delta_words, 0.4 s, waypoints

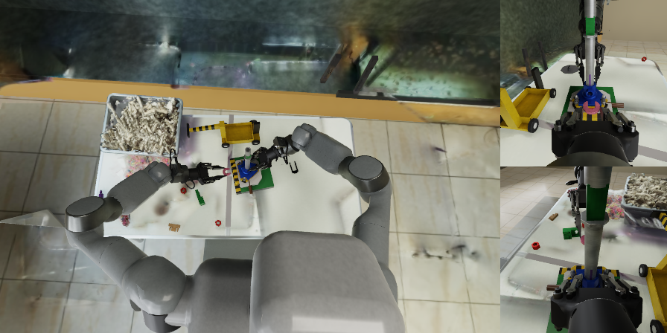R 10 1276 422, -69 70 -18, -25 0 97, 33. L -94 1263 392, 85 49 22, 25 0 -97, 35. Camera 1388, 1 95 31, 100 -1 0

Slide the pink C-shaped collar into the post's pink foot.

R up 13 tipaway 0 close 33 L right 0 close 35
